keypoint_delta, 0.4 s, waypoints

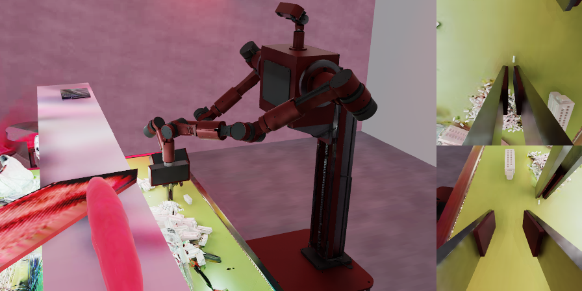R -178 847 1844, 30 77 -57, -89 0 -46, 35. L -199 865 1761, -2 100 6, 93 0 36, 6. Camera 878, 0 34 94, 100 0 0

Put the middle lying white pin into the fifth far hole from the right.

R500500500504500502496500498 L503500488496501496505500499
